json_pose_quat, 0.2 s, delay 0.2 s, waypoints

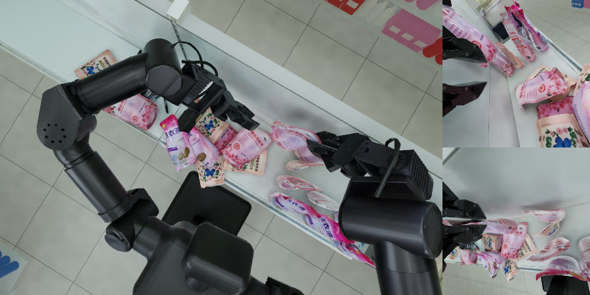R 444 -81 359, 13 42 -90, -98 17 -7, 10. L 437 82 234, 16 -71 -69, 54 65 -54, 38. Camera 265 93 989, 7 4 -100, 51 -86 0
{"right": {"position": [0.444, -0.081, 0.359], "rotation": [0.193, -0.634, 0.739, 0.119], "gripper": 0.010}, "left": {"position": [0.437, 0.082, 0.234], "rotation": [0.184, 0.230, 0.889, -0.352], "gripper": 0.038}}

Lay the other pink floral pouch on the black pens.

{"right": {"position": [0.444, -0.082, 0.358], "rotation": [0.195, -0.633, 0.739, 0.119], "gripper": 0.000}, "left": {"position": [0.420, 0.107, 0.090], "rotation": [0.033, 0.035, 0.920, -0.390]}}
